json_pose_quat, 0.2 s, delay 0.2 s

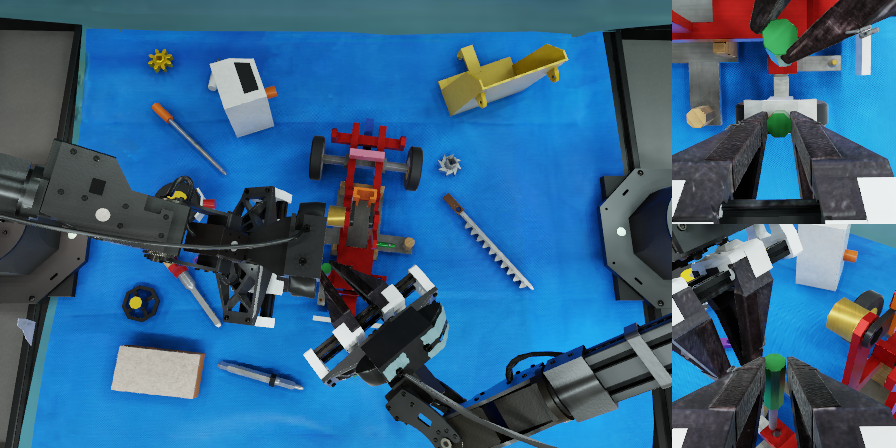R -71 22 137, 76 60 -25, 62 -78 0, 11. L -59 63 86, -5 -50 -87, -99 11 -1, 12. Camera -136 20 657, 23 -1 -97, 1 -100 1
{"right": {"position": [-0.071, 0.022, 0.137], "rotation": [0.202, -0.748, -0.259, -0.576], "gripper": 0.011}, "left": {"position": [-0.059, 0.063, 0.086], "rotation": [0.190, 0.645, -0.719, 0.176], "gripper": 0.012}}

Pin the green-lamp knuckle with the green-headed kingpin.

{"right": {"position": [-0.070, 0.023, 0.135], "rotation": [0.185, -0.757, -0.254, -0.573], "gripper": 0.000}, "left": {"position": [-0.060, 0.061, 0.087], "rotation": [0.187, 0.646, -0.720, 0.173], "gripper": 0.000}}
